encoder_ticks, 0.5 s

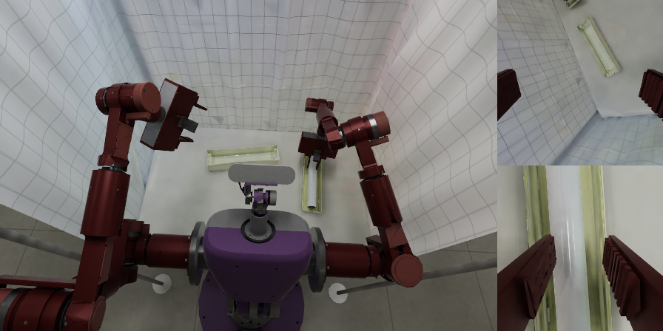R joints 50 108 73 62 -151 -77 2, 462 -248 82, -39 6 -92, 16 99 0, 33. L joints 46 -97 -92 -89 154 78 116, 320 190 576, 44 -33 -83, -74 38 -55, 90. Camera -141 20 1235, 46 2 -89, 5 -100 1
2616,3280,2883,2753,328,1177,2074,33,2575,947,1000,1037,3803,2934,3365,90

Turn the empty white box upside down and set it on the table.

2637,3305,2939,2679,442,1182,2473,27,2575,947,1000,1037,3803,2934,3365,88
